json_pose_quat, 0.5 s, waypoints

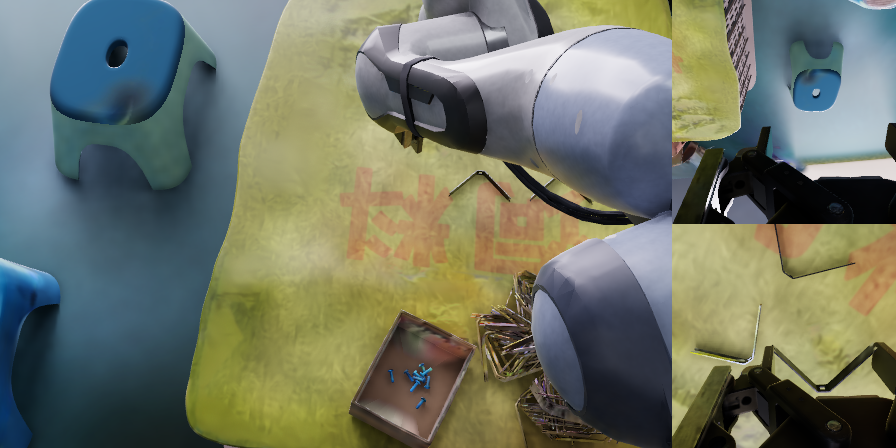R 641 -93 33, 0 -3 -100, -54 84 -2, 78. L 349 361 394, 48 -1 -88, 1 100 -1, 88. Camera 70 3 950, 43 3 -90, 7 -100 0
{"right": {"position": [0.641, -0.093, 0.033], "rotation": [0.004, 0.283, -0.959, 0.014], "gripper": 0.078}, "left": {"position": [0.349, 0.361, 0.394], "rotation": [0.249, 0.001, 0.969, -0.005], "gripper": 0.088}}

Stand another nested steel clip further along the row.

{"right": {"position": [0.579, -0.042, 0.016], "rotation": [0.003, -0.008, -1.000, 0.000], "gripper": 0.064}}
